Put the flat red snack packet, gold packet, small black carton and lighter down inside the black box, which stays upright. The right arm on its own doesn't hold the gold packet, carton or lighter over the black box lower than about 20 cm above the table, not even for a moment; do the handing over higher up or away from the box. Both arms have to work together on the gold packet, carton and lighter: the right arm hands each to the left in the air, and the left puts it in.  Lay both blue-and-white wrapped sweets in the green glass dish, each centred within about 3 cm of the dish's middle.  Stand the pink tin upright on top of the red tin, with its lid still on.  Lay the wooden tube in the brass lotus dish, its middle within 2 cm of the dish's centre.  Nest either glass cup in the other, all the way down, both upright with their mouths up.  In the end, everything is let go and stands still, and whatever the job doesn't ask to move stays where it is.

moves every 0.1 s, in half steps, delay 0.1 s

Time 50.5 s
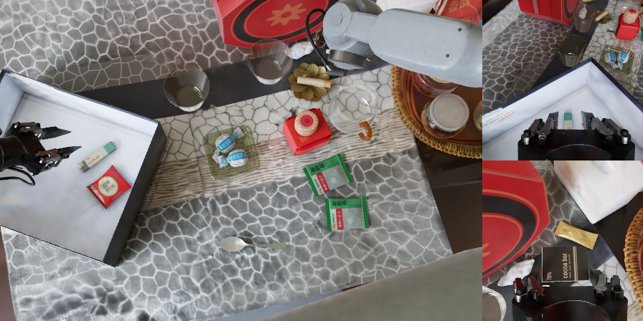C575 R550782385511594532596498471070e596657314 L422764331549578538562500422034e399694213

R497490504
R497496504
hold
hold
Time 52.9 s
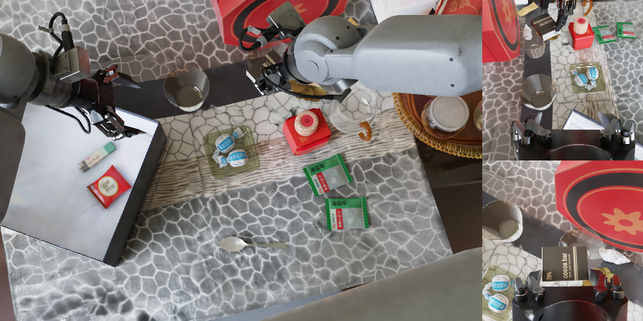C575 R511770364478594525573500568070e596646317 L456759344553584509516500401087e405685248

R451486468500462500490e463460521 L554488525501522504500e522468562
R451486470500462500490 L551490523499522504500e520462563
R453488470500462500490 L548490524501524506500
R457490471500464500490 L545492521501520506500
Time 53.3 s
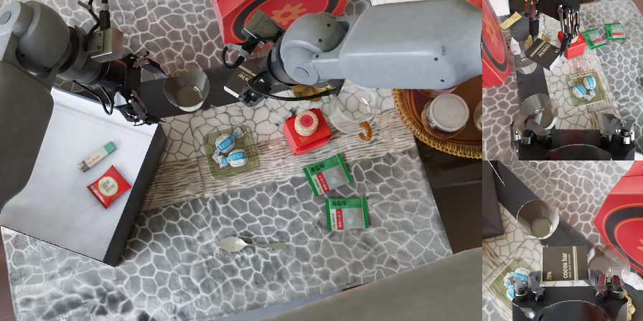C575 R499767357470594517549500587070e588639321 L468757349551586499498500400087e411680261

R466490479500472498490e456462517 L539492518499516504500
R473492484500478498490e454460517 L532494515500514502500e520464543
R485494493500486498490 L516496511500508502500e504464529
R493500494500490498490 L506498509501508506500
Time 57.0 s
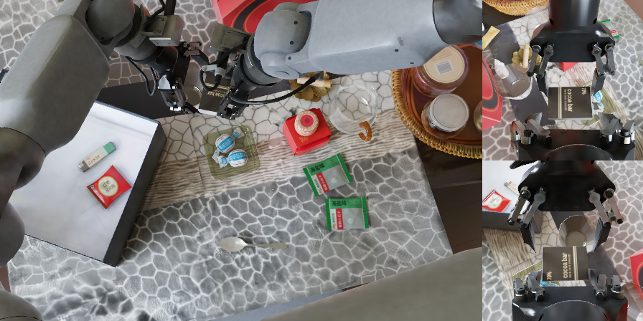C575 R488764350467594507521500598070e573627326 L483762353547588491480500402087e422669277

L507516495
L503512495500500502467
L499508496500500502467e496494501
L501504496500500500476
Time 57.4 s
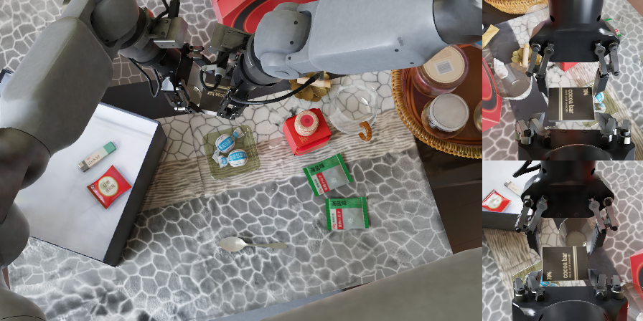C575 R489764350467594507521500598070e573627326 L485764353547588491480500402070e423669277

R496498499 L496502497500500500485
R496498499 L496502497500500500485
L498502500500500500485
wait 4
R498500500500500500519
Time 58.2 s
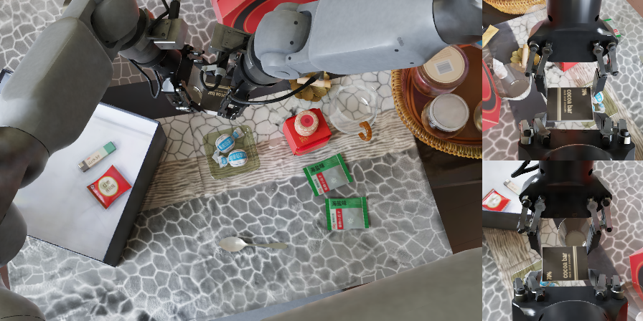C575 R489764350467594507521500598070e573627326 L484764353547588491480500402070e423668278

R498500500500500500519
R500500500500500500515
R508504502500500498505
R507504504
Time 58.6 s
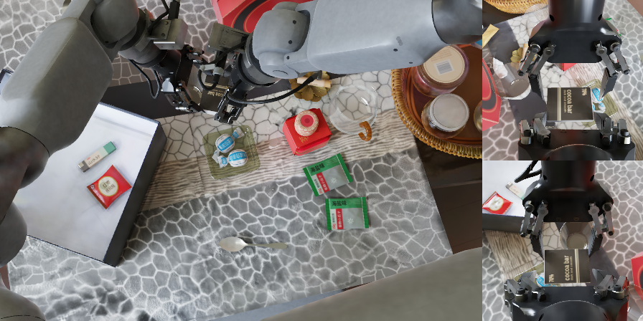C575 R487763350466594506521501598087e573627326 L484765353547588491480500402070e423668278

R507504504
R509504504
R522486502
R533468499
R550470506500504498500 L476498495500490500490
R558480508500506498500 L453496492500478500490
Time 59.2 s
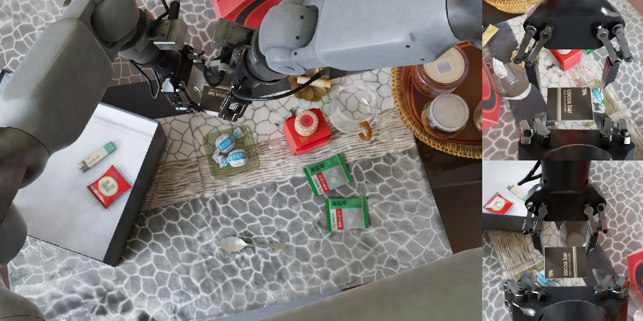C575 R490758350466594507521501598088e576624325 L484765353547588491481500402070e421668277

R565500519503510496461 L431496490500472500490
R563512523503512496461e524490493 L433494488500472500490
R562522525501514496471e520498494 L437494487500470498490
R563524529501514496490 L435494489500470498490
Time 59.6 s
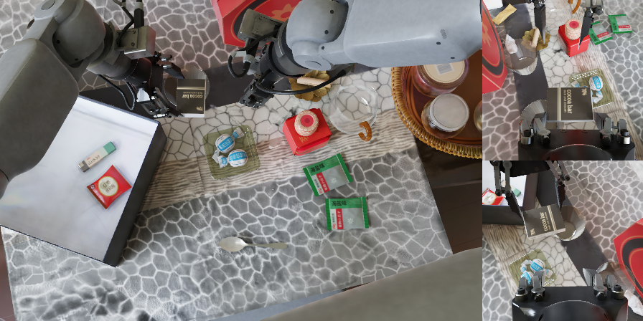C575 R501758354467594509528500596050e584622323 L469764351547588502504500400070e408669267

R563526533503514496500 L433494486500470498490
R563530531503514496500 L433492488500470498490
R561528531500514498500 L433492488500472500490
R563528531501514496500 L433494490500472500490
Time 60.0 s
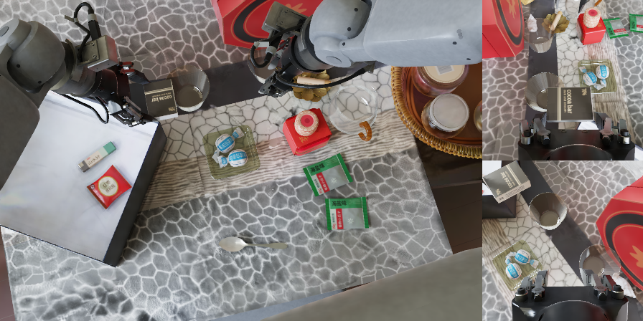C575 R511762360468594513537500593049e588623322 L454764348545588512526500403070e398669256

R565528532503514496500 L435492491502470498490
R561528529503514496500 L431494488500470498490
R566530528501514496500 L431494486500470500490
R563528529501514496500 L433494490500470500490
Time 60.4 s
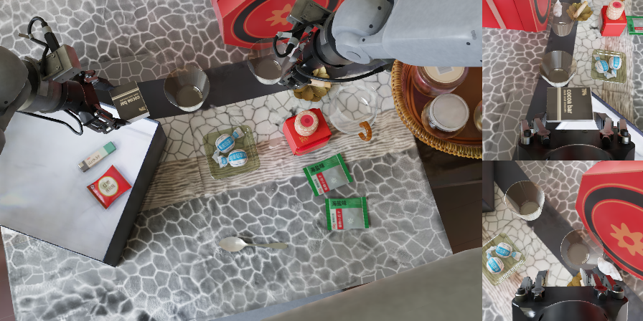C575 R520766365470594517545499589049e592626320 L440763347542588522546500411070e391669246

R565530530501516496500 L433494488500470500490
R563528529501514496500 L431494490500470500490
R564528527501514496500 L431494488502470498490
R565528530503514496500e527526489 L431494488502470498490
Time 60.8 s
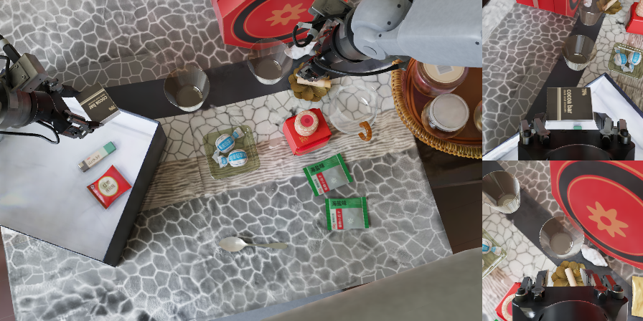C575 R530770371472594520553498584049e595629319 L426762345536588531564500423070e387668236

R566530528501514496500e527528489 L431496486500470500490
R564528527501514496500 L433494490500470500490
R560524528501514496500 L435506491500472500490
R561526529501514496500 L435520491500472500490
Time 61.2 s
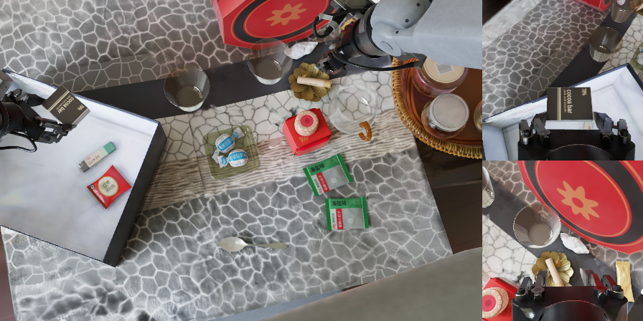C575 R540774377475594523561497579049e598633318 L412762343529588537579500438070e385669228

R563526529503514496500 L449542490500478500490
R565526530503514496500 L461558492500484500490
R564526527501514496500 L481568494498492500490
R563526529501514496500e514528491 L494570499e514518519
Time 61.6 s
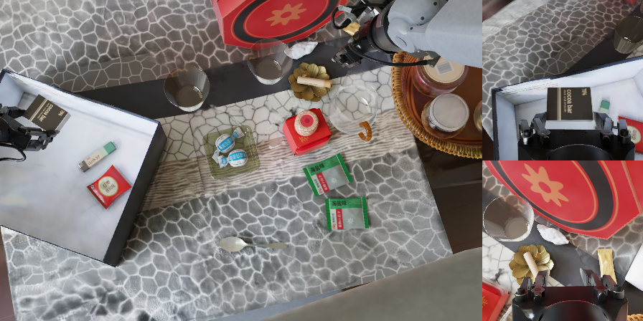C575 R550779382477594526568497573049e599637317 L405772341525588540585500448070e386672226

R563526529501514496500e514530491 L496572499e516518522
R566528526501516496500 L495572497
R562524525501514496500 L496568499
R555522521501512496500 L496562497
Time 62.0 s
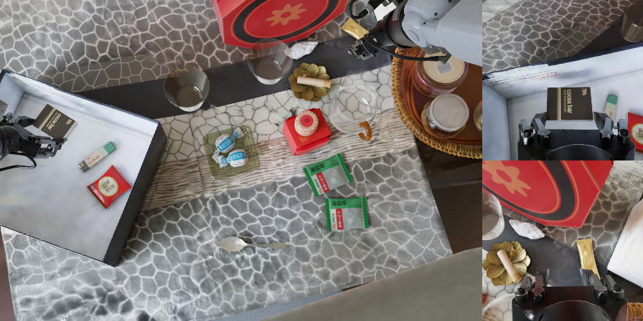C575 R558782387480594528574496567049e600642316 L405784341525588540585500448070e389676230

R543516519501508496500 L495546497
R536516515500506498500 L494534499
R536514513500506498500 L496528499
R537514510501506496500 L498524500
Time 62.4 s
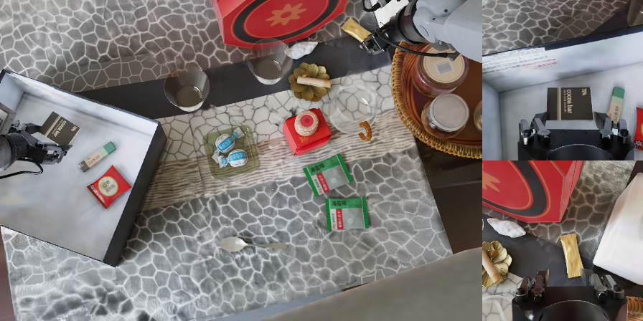C575 R566785391482594529578496563049e600645316 L405793341525588540585500448070e393680233

R527512508501506496500 L496520499
R523512507 L496516499
R520510504 L498510500
R516506501 L500510500
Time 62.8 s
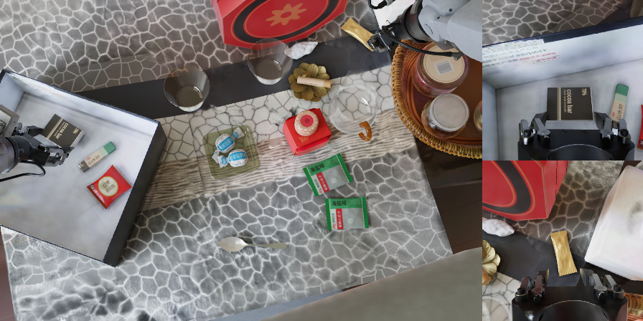C575 R568787393483594530579495561049e599646316 L405796341525588540585500448070e394681234

R511504498 L500512502
R509504498 L498516500
R509504498 L498514498
R509504498 L498508498500500500515
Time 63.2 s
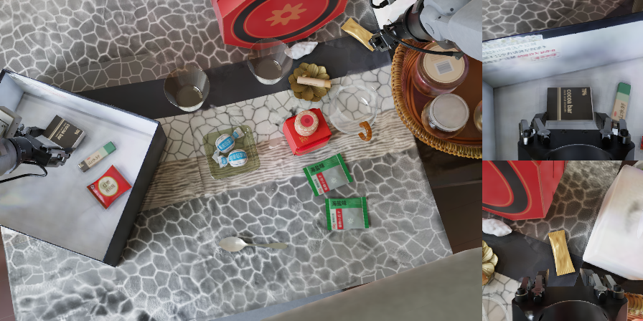C575 R569787393483594530579495560049e599646316 L405798341524588540585500448070e395682235

R509504498 L498502500500500500515
R509504498 L498500500500500500513
R507504497
R504502499
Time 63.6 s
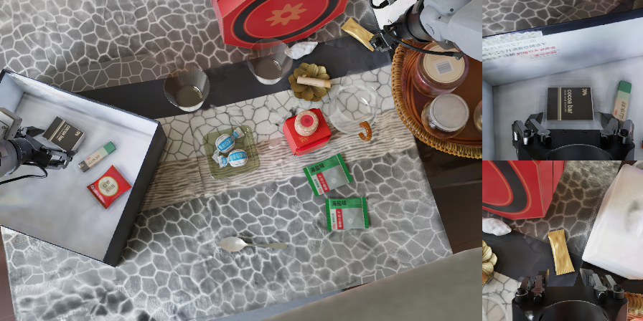C575 R569787393483594530579495561049e599647316 L405799341524588540585500448084e395682235

R502502498
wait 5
R494522511506508499500 L500474502
R483544521514514501500 L500448502
R479546514508508502500 L501426506
R492534509 L502420509
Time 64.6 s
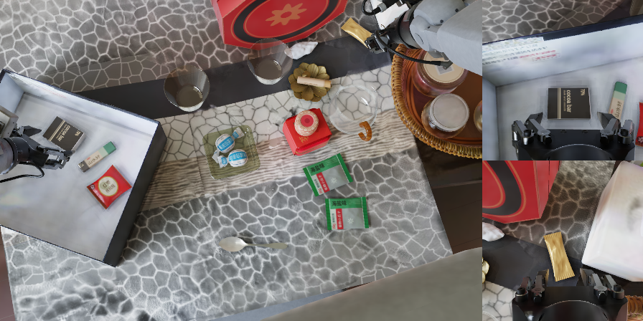C575 R567794395486592536583491556049e596652316 L404792340524589539585500448084e392679232

R499520516 L505426507
R498518512 L505426507
R496514509 L505424505
R496510507 L503426507
